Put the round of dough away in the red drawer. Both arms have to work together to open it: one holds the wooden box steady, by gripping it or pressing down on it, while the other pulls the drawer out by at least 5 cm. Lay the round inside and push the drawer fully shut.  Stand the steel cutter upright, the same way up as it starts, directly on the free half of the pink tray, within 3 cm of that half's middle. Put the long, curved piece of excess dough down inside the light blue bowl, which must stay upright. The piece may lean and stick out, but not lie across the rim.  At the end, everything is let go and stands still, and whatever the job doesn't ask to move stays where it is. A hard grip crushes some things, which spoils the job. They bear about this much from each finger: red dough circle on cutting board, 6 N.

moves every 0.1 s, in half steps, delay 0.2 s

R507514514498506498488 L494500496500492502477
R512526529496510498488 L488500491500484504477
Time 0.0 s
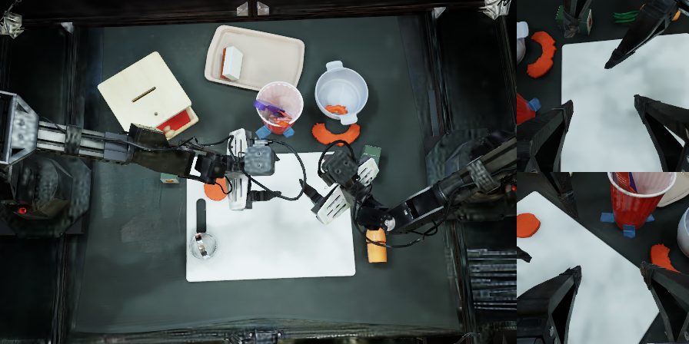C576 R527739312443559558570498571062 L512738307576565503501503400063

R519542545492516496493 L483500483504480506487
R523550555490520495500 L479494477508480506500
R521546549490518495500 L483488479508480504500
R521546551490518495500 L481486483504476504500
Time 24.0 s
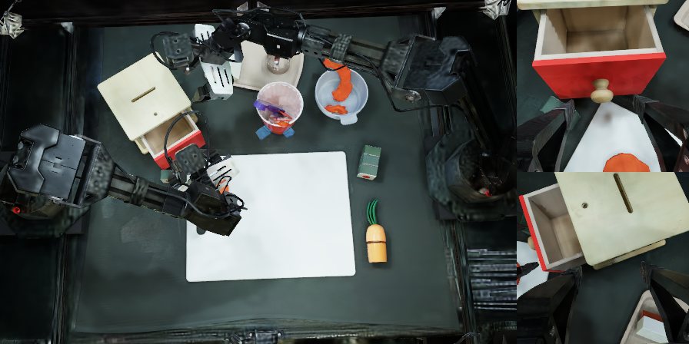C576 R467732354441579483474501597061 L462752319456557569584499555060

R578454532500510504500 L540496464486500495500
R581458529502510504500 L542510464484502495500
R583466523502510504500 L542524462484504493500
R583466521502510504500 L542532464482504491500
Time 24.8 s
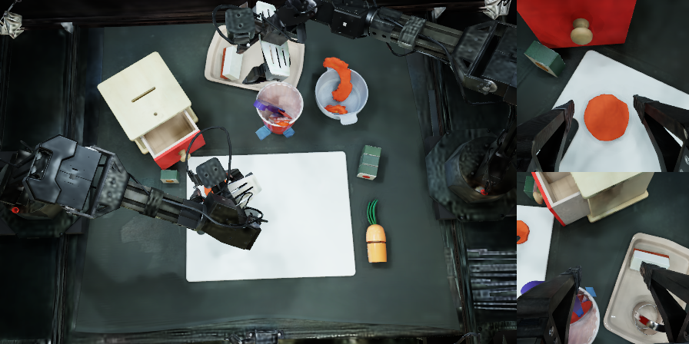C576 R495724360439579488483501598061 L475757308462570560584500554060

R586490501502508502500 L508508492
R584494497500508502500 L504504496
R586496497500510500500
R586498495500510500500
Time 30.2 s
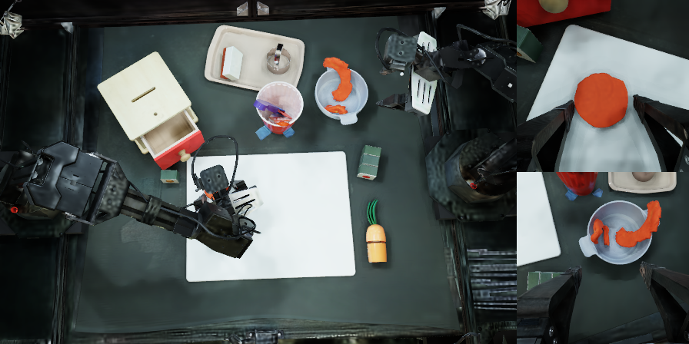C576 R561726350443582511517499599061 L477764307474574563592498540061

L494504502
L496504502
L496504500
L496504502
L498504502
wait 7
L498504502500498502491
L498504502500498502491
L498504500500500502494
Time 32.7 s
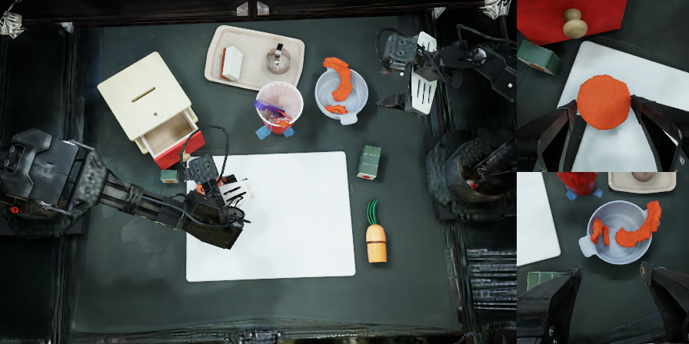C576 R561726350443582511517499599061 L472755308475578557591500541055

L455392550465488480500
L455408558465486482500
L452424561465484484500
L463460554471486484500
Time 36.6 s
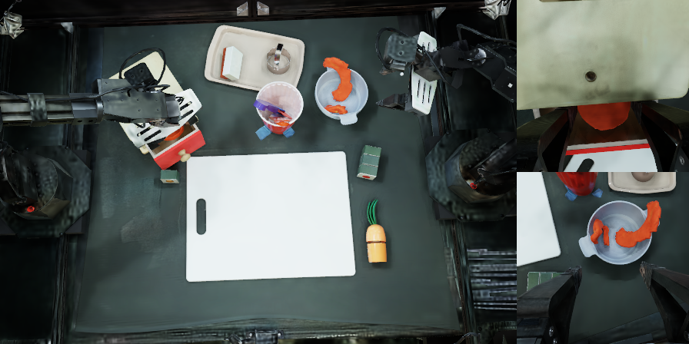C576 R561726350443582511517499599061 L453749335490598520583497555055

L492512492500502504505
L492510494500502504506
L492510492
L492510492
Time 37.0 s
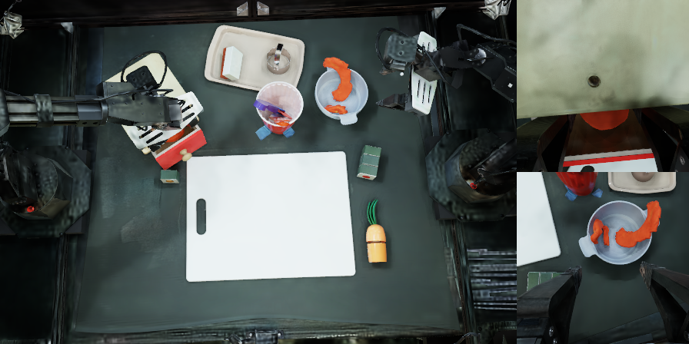C576 R561726350443582511517499599061 L453751335489597520583498555057

L494508494
L494506496
L496502498
L498478494
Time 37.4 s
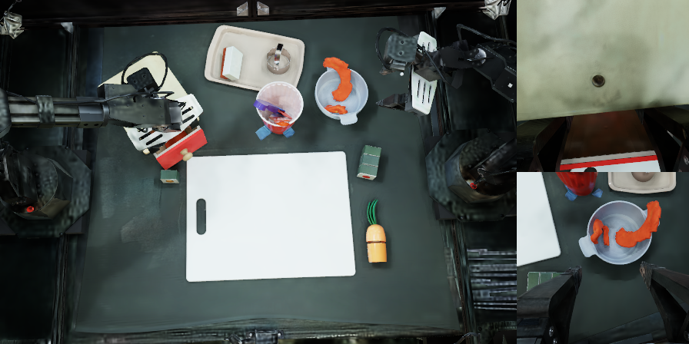C576 R561726350443582511517499599061 L452752335488597520584498554059

L501456490
L509428486500500500460
L519408485502500498460
L532410468506500498461
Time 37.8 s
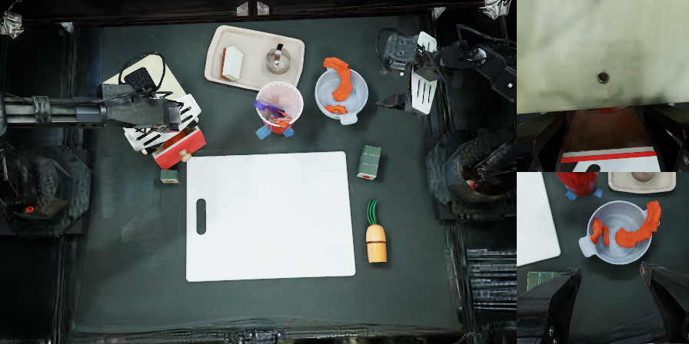C576 R561726350443582511517499599061 L451748333486597520584501555053

L541420450510500503481
L550456437514502505494
L554484435516502507500
L554502435516502507500
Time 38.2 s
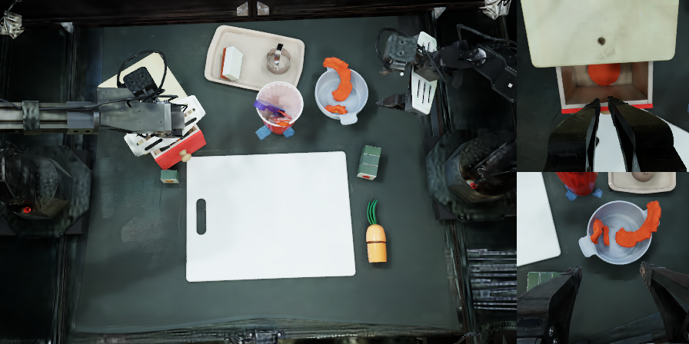C576 R561726350443582511517499599061 L455736327484596524583500556007

L538502458510502505500
L525524477508502502500
L517540491506500500500
L514548493506498500500
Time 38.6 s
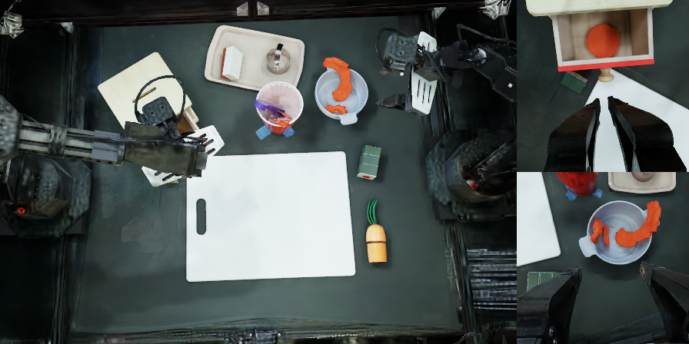C576 R561726350443582511517499599061 L462738316479592532584501554007

L508544492
L504532494504500502500
L504526500
L502522500
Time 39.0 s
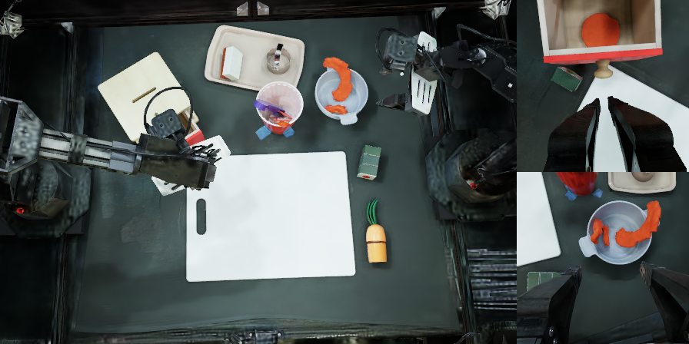C576 R561726350443582511517499599061 L464745315478592534584500555007

L502520502
L502516500502500500500
L502514502
L502514502
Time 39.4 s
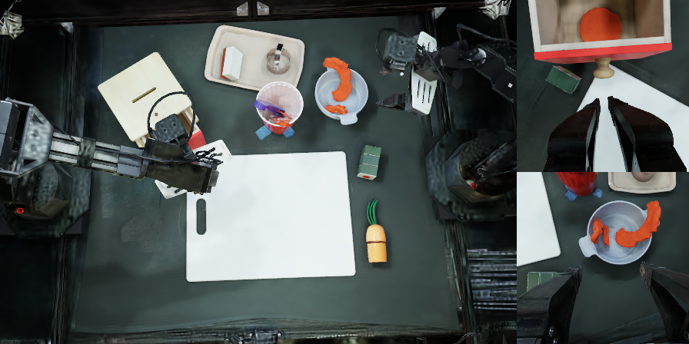C576 R561726350443582511517499599061 L464750315477591535584500555007

L502514500
L502510500
L500504500
hold
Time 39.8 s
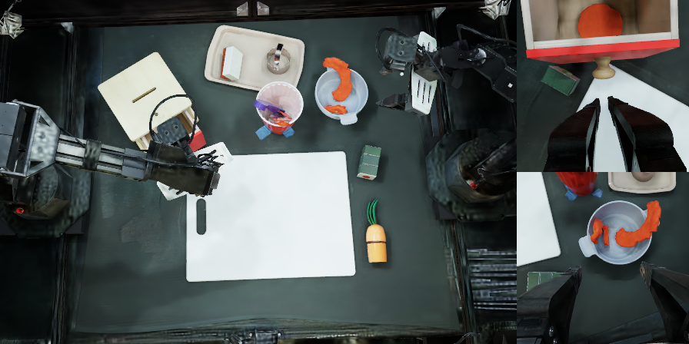C576 R561726350443582511517499599061 L464753315477591535584500555007

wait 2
L502496502
L502496502
hold
L491498516
L482498529
L471496548
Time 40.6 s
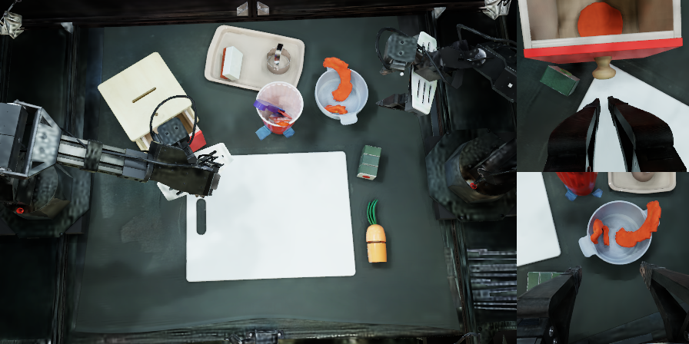C576 R561726350443582511517499599061 L464753315477591536584500555007

L462496562
L458496570
L458496572
L465496558
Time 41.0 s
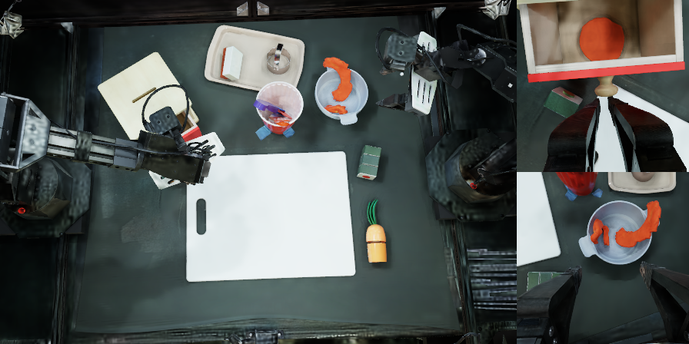C576 R561726350443582511517499599061 L458753323478591536584500554007

L473498545
L478498535
L480498533
L485498525
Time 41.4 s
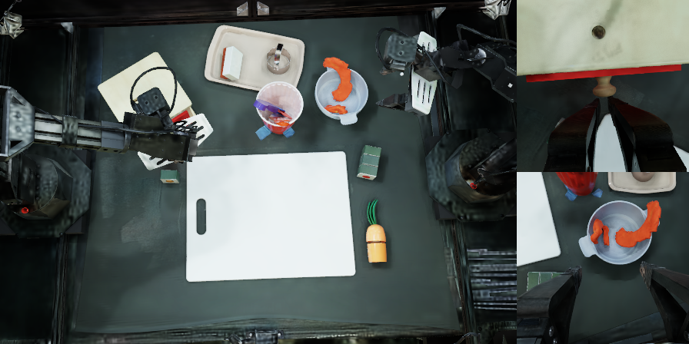C576 R561726350443582511517499599061 L454753330478591536584499554007

L491498518
L504494494
L515490477
L528472462502500500540
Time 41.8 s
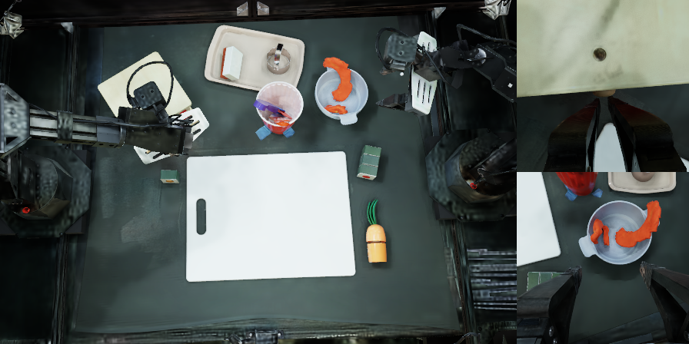C576 R561726350443582511517499599061 L452753333478591535584499554007

L539458450502502500540
L537450452500502500540
L530448460500500500522
L521466475500498498510
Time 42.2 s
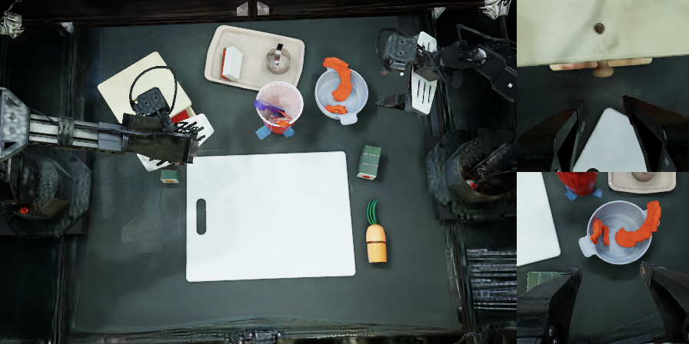C576 R561726350443582511517499599061 L455748328477590537584500554045

L515480487
L510490493
L510492495
L510492495
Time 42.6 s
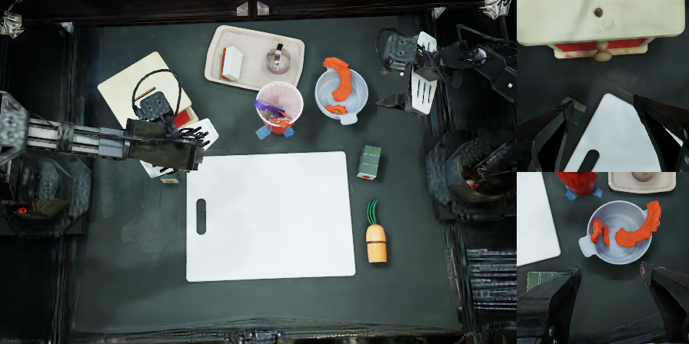C576 R561726350443582511517499599061 L457744324476590537584500555060

L510494493
L508494494
L504498496
hold
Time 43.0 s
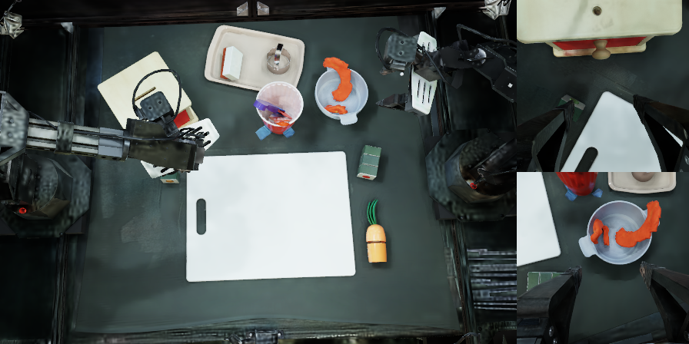C576 R561726350443582511517499599061 L458743324477590536584499555060

hold
hold
hold
hold
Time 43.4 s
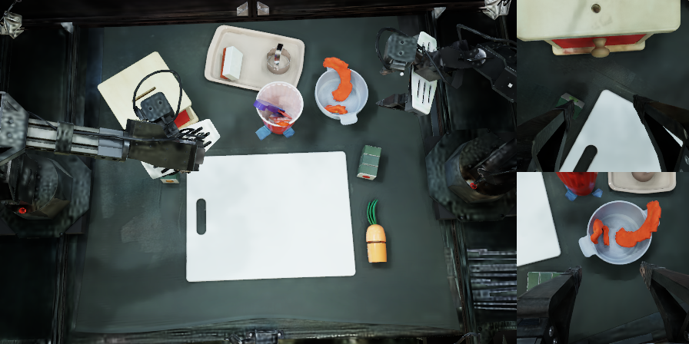C576 R561726350443582511517499599061 L458743324477590536584499555060

hold
hold
hold
hold
